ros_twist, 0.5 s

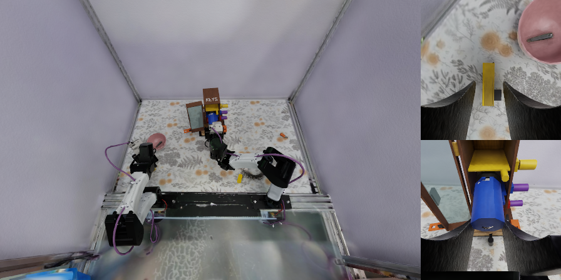R 354 5 207, 100 8 4, 8 -100 -1, 46. L 212 383 80, 57 50 -65, 65 -76 -1, 45. Camera -173 -1 957, 51 2 -86, 1 -100 -2

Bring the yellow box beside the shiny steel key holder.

right_twist: {linear: {x: 0.017, y: 0.002, z: 0.015}, angular: {x: -0.02, y: 0.14, z: -0.01}}
right_gripper: {position: 0.000}
left_twist: {linear: {x: 0.000, y: 0.000, z: 0.000}, angular: {x: 0.00, y: 0.00, z: 0.00}}
left_gripper: {position: 0.045}
